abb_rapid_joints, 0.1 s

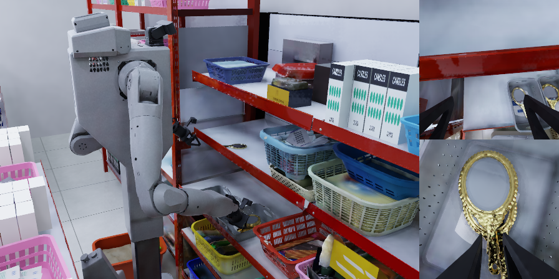R joints 11 -36 28 91 -30 -30 2, 429 -211 32, 49 31 -81, 44 -90 -8, 26. L joints -38 5 4 -136 5 46 0, 364 254 309, 78 1 -62, 0 -100 -1, 89. Camera -302 -1632 1050, 35 87 -34, 93 -37 0
T_ROB_R: MoveAbsJ [10.9,-35.9,27.9,91.4,-30.0,-30.3,2.2], vmax, fine, tool0;
T_ROB_R: g_MoveTo 26.4;
T_ROB_L: MoveAbsJ [-38.3,4.9,4.0,-135.9,5.4,46.4,-0.2], vmax, fine, tool0;
T_ROB_L: g_MoveTo 89.5;

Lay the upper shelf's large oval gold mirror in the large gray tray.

T_ROB_R: MoveAbsJ [11.2,-36.1,27.8,91.6,-30.0,-30.7,2.0], vmax, fine, tool0;
T_ROB_R: g_MoveTo 28.7;
